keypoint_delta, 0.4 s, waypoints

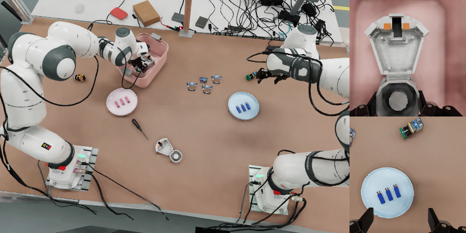R 497 904 602, 0 100 0, 100 0 -3, 85. L -205 1070 805, 8 99 14, 87 0 -48, 63. Camera 1122, 1 91 41, 100 -2 0

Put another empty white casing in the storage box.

R500500500496499500505499500 L502500507466499521538499484
